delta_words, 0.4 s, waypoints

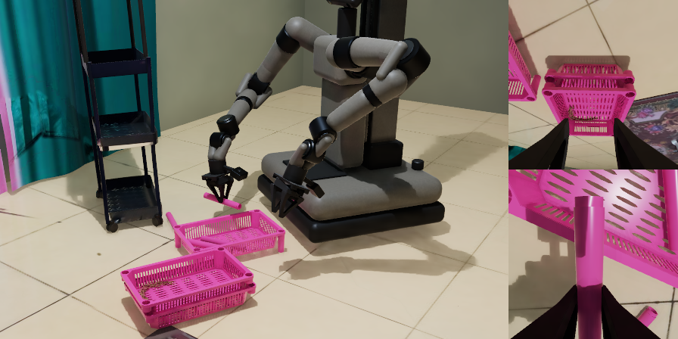R -104 760 1803, 13 99 -11, -63 -1 -78, 18. L 67 667 1497, -39 89 -21, 47 0 -88, 37. Camera 881, 0 34 94, 100 0 0

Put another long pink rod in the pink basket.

R right 43 down 14 near 97 ccw 14 close 18 L right 0 tipaway 0 open 1
